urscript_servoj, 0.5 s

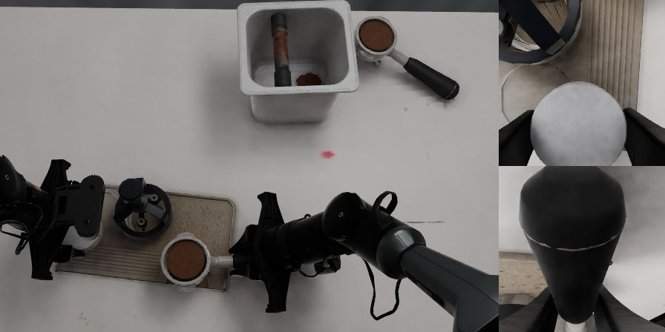R joints 31 110 -56 61 38 71, 267 -1 48, -4 63 -77, -100 -3 2, 25. L joints -3 108 -60 -18 49 106, 320 235 57, 1 -24 -97, -99 9 -4, 63. Camera 100 -9 899, 35 -1 -94, -3 -100 0
servoj([0.5386, 1.9216, -0.9855, 1.0672, 0.6634, 1.2307]) # right
rq_move(190) # right
servoj([-0.0592, 1.8824, -1.0399, -0.3191, 0.8491, 1.8459]) # left
rq_move(95) # left

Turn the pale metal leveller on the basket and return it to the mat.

rq_move(255) # right
servoj([-0.0571, 1.9674, -0.9851, -0.3706, 0.7877, 1.8885]) # left
rq_move(202) # left
